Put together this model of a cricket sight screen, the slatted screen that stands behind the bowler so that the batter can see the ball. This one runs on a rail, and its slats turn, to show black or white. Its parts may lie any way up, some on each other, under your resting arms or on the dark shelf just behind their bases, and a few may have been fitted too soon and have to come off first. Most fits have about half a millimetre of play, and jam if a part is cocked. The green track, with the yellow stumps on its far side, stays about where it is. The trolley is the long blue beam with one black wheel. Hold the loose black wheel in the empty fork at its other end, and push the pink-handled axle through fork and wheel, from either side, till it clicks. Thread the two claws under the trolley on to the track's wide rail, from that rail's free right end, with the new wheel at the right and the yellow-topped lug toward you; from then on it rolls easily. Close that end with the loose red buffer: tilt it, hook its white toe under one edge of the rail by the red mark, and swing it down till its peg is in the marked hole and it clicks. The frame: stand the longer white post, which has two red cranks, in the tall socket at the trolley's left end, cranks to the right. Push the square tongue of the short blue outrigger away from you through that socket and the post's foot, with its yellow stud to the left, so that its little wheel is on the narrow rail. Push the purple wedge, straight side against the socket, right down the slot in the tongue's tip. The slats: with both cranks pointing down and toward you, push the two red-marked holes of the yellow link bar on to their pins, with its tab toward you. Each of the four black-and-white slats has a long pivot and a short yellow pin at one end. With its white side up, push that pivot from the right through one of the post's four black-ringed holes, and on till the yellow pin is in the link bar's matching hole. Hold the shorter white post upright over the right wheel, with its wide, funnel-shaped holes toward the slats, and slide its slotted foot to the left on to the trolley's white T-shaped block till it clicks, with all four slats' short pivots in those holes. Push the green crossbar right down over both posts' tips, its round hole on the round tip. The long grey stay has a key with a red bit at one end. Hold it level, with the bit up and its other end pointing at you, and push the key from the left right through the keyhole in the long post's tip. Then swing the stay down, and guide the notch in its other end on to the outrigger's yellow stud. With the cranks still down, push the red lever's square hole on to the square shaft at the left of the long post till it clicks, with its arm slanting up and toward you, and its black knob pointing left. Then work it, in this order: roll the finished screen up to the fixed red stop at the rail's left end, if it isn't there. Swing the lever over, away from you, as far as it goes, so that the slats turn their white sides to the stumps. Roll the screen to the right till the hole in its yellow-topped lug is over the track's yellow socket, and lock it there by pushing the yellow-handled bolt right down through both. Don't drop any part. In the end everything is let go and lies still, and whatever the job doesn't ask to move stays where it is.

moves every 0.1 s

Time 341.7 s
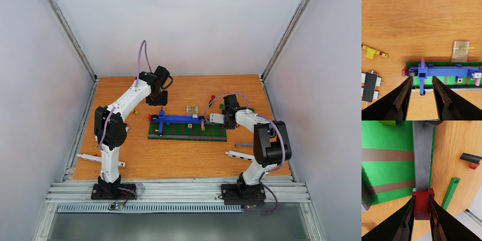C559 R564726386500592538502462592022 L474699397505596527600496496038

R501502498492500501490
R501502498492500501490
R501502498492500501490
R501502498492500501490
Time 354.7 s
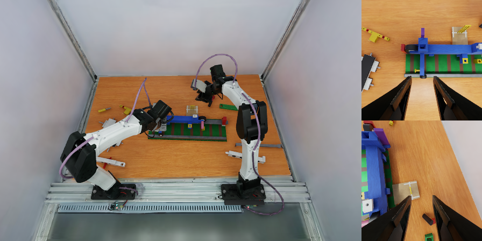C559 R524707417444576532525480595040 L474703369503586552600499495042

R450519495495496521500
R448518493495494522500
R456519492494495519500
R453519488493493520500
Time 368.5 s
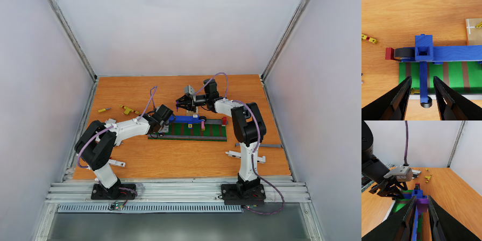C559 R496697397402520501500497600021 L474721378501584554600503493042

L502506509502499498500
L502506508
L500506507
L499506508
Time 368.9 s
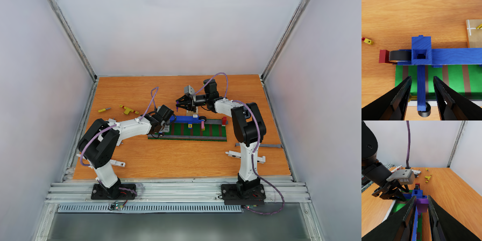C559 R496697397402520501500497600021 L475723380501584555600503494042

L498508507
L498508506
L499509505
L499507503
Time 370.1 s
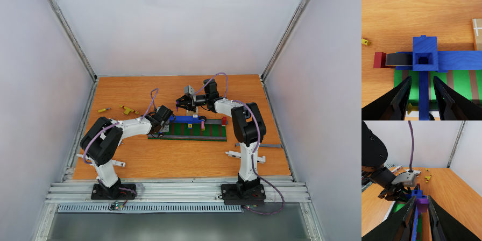C559 R496697397402520501500497600021 L474727382501583555600503495042

L501500499499500500466
L501500500499500500466
L501500500499500500477
L500500500499500500494
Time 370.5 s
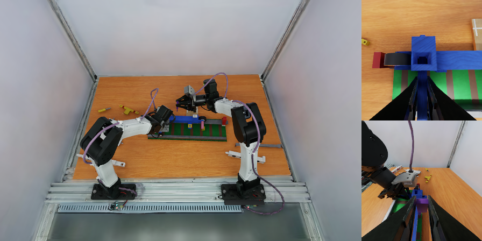C559 R496697397402520501500497600021 L474727382501583555600502494015

L500500500500500500494
L500500500499500500494
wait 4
L501500497
L502500494
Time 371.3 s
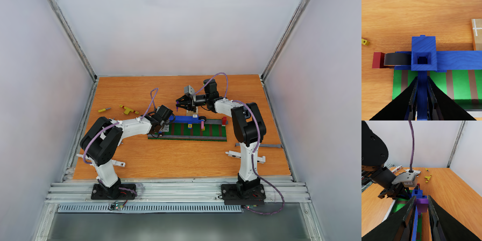C559 R496697397402520501500497600021 L474727382502584555600502494015

L502500492
L501500490
L499500489
L499500487
L499500485
L498500483
L498500484
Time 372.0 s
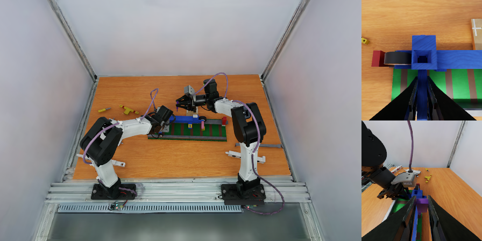C559 R496697397402520501500497600021 L475727381502584555600501495015

L497500485
L498500487
L498500488
L498500488
L498499488
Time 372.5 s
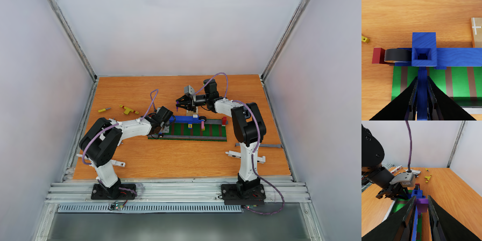C559 R496697397402520501500497600021 L475727380501584555600501495015

L498500489
L498499493
L499499497
hold
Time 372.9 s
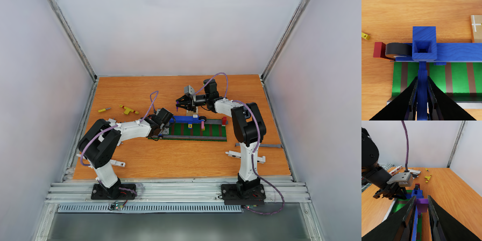C559 R496697397402520501500497600021 L475727378501584555600501495015

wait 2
L499499494
L498499490
L498499485
L497499482
L497499480
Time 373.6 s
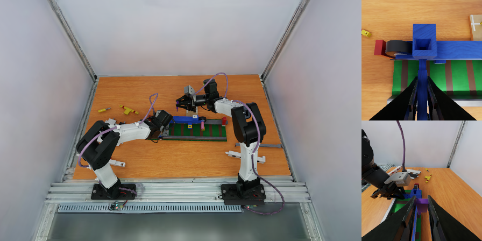C559 R496697397402520501500497600021 L474727376501583556600501496015

L497499478
L498499477
L498499476498502502490
L499499480498503503490
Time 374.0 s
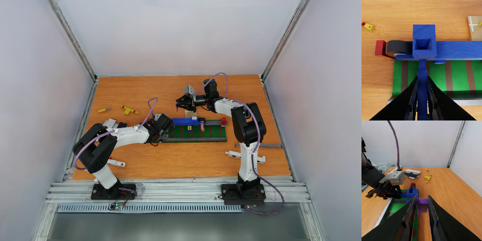C559 R496697397402520501500497600021 L474726371501582557600500499015

L499500480497504503490
L499500481497504503490
L499500481497505503490
L500500479497506503490
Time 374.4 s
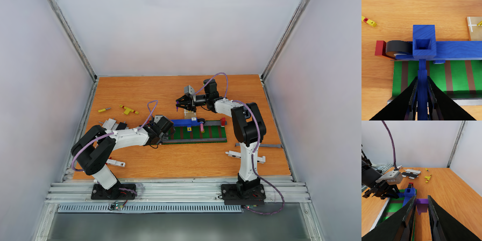C559 R496697397402520501500497600021 L473726369500582558600499501015

L500500479497506503490
L501500479496507504490
L501500481496508504490
L501500484496508504490
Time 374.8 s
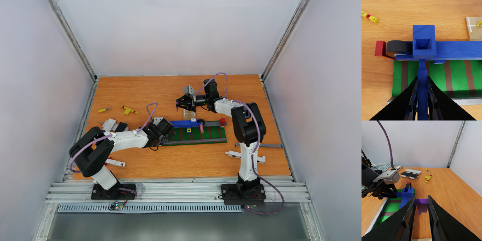C559 R496697397402520501500497600021 L473726367500582558600499503015

L502500486496509504490
L502500487496509504490
L502500488496509504490
L502500487496509504490
L502500488496509504490
L502500488496509504490
L502500488496509504490
L502500488496509504490
L502500488496509504490
L502500488496509504490
L502500488496509504490
L502500488496509504490
L502500492497507504490
L501500497498506504490
L501500501498505504490
L501500504499504503490
L501500508500503503490
L501500511500502503490
L502501514500502503490
L502501518500503503490
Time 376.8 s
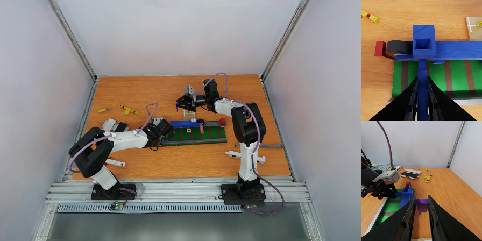C559 R496697397402520501500497600021 L473726366499582558600499503015

L504501520501504503490
L504502522501505503490
L505502525501506503490
L505501529502507502490
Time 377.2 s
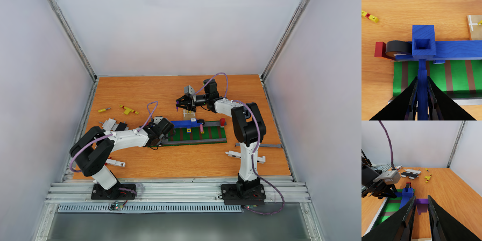C559 R496697397402520501500497600021 L473726367499583556600500502015

L505502528502507502490
L506502529503507502490
L506502530504507502490
L507502530504507501490
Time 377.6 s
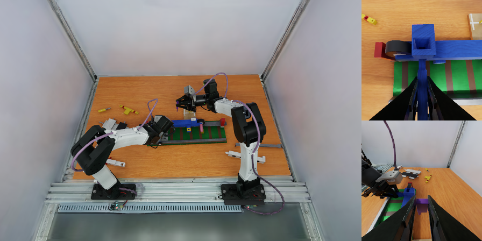C559 R496697397402520501500497600021 L473726368499584555600501501015

L507501532504506501490
L507501533504506501490
L507501533505506501490
L507502530505505500490
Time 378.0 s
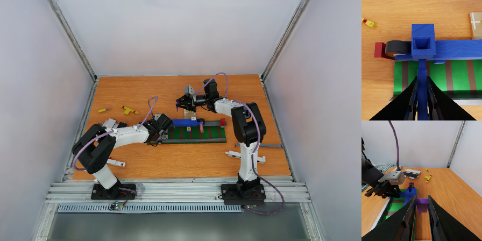C559 R496697397402520501500497600021 L473726370499584554600502499015

L507502528505505500490
L507502527505504500490
L507502527505504500490
L507501527505504500490
L507502527505504499490
L507502526505504499490
L507502526505504499490
L507502526505504499490
L507502526505504499490
L507502526505504499490
L507502526505504499490
L507502526505504499490
L500500500500500500490
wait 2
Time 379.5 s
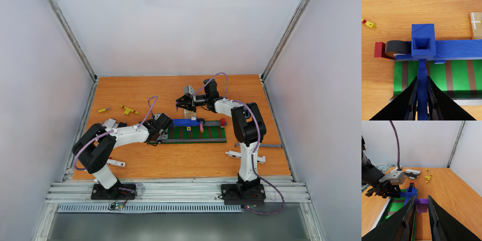C559 R496697397402520501500497600021 L473726371499584554600502498015

L498500503
L499500505
L499500506502500500490
L500501507
L500501507
L499502508
L500502508
L500502509
L500502510502502500490
L500502511502502500490
L500502513502502500490
L501502514502503500490
L501502515502503500490
L501502516502503500490
L500502517502503501490
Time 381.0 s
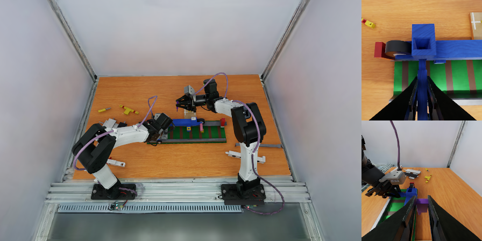C559 R496697397402520501500497600021 L473726371500584554600501498015

L501502519503504501490
L500502520503504501490
L501502521503504501490
L501502522503504501490
L500502523503505501490
L501502524503505501490
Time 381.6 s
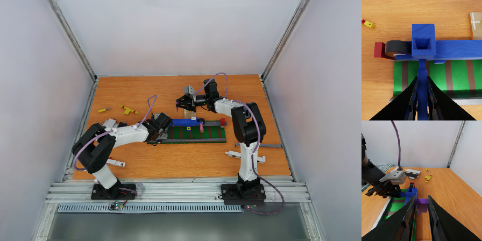C559 R496697397402520501500497600021 L473726371501585553600501498015

L501502525503505501490
L501502525503505501490
L501502526503504501490
L501502526504505502490
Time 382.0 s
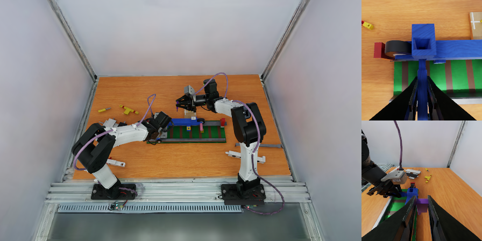C559 R496697397402520501500497600021 L472726372502585553600500496015

L501502527504504502490
L501503527504504502490
L501503528504504502490
L501503528504504502490
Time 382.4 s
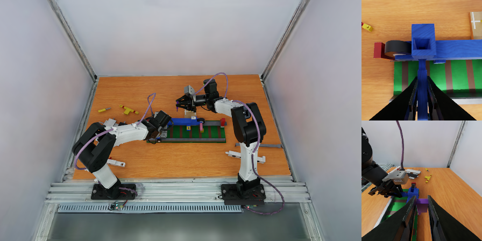C559 R496697397402520501500497600021 L472726373502585552600501495015

L501502528504504501490
L501502528504504501490
L501503527505504501490
L501503526505503501490
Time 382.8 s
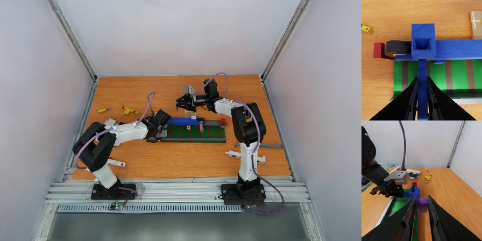C559 R496697397402520501500497600021 L472726374502585552600501494015

L501503525505503501490
L501503525505503501490
L501503525505503501490
L501503525505503501490
L501503525505503501490
L501503525505503501490
L501503525505503501490
L501502525505503501490
L501503525505503501490
L501503525505503501490
L501503525505503501490
L500500500500500500490
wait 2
L499500502
L501500502501499500490
L503500502502499500490
L505501501503499501490
L505501501503498501490
L506502501504498501490
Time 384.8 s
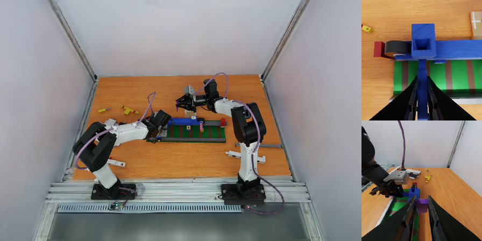C559 R496697397402520501500497600021 L472726373502585552600501495015

L508502502504499501490
L509503501504499501490
L511503500503500501490
L510503499
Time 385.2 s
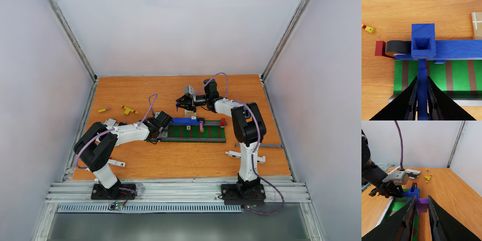C559 R496697397402520501500497600021 L472726373499584554600503496015

L510503498
L510503497
L510503496
L510502496
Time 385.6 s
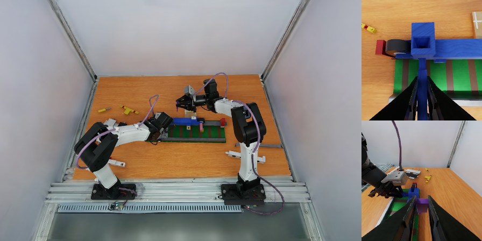C559 R496697397402520501500497600021 L472726373498583555600505497015

L510502495
L510502494
L510502493500501497490
L510502493500502497490
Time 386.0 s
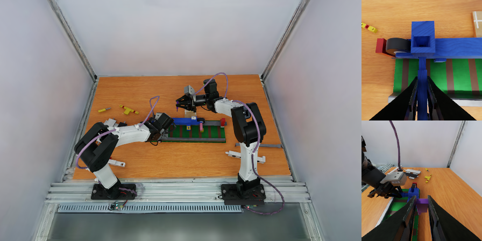C559 R496697397402520501500497600021 L473727372497583556600505498014

L510501492500502497490
L510501493499502497490
L510501494499502497490
L510501494499502497490
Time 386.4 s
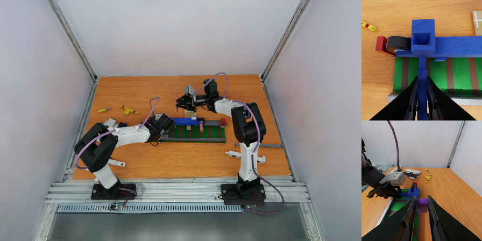C559 R496697397402520501500497600021 L473727372497583556600505498014

L509501495499502497490
L509501495499502497490
L509501496499502497490
L508500498499502498490
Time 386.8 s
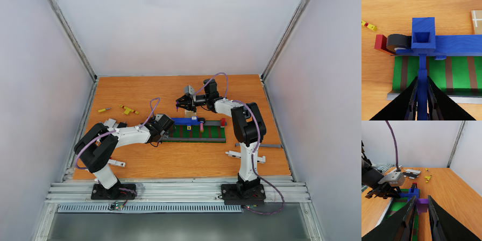C559 R496697397402520501500497600021 L473727371497583556600505498014

L506500498499502498490
L506500499
L505500499
L505500499
L505500499
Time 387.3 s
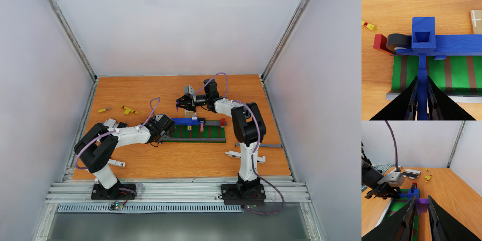C559 R496697397402520501500497600021 L474727371498583556600504498014

L505500499
L503500499
hold
hold
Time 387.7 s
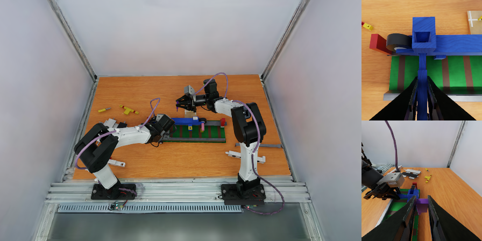C559 R496697397402520501500497600021 L475727371500583556600502497014

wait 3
L500500498
L499500497499499500490
L500499496
L499499494
L499499493
L499499492499499499490
L499499493
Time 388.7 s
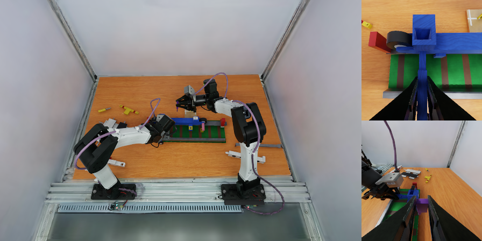C559 R496697397402520501500497600021 L475727370500583556600502497014

L498499495
L497500497
L497500497
L497500498
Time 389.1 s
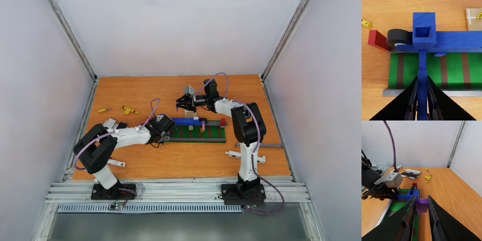C559 R496697397402520501500497600021 L476726369501584555600501496015

L496500498
L495500501
L489501506502495502490
L488502508503494503490
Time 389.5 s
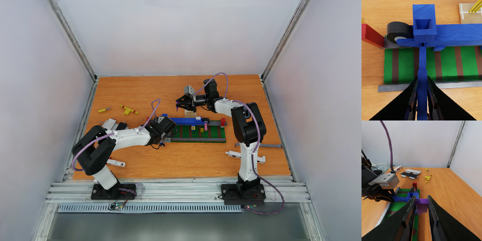C559 R496697397402520501500497600021 L478726366505585553600499493015

L489502507503495503490
L491501507503496503490
L493501506502497502490
L495501506501497501490
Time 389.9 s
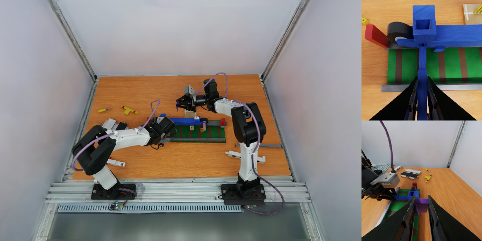C559 R496697397402520501500497600021 L476726367502584554600501495015

L497500505
L500500503
L502500502
L503500501
